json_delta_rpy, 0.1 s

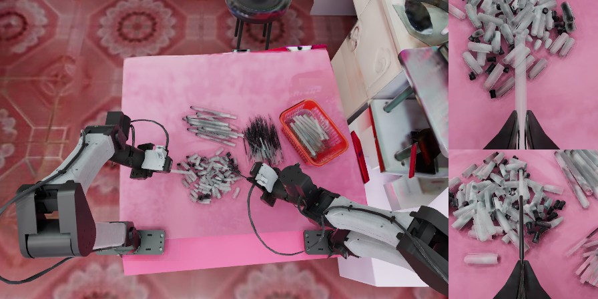R 181 -52 52, 37 72 -58, 89 -45 2, 1. L 211 217 69, -8 -60 -80, -99 13 0, 8. Camera 0 40 862, 33 -1 -94, 0 -100 1

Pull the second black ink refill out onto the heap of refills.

{"right": {"position": {"x": 1.8, "y": -7.8, "z": -1.1}, "rotation": {"roll": 0.5, "pitch": -0.3, "yaw": -4.1}, "grip": 0.00}, "left": {"grip": 0.00}}
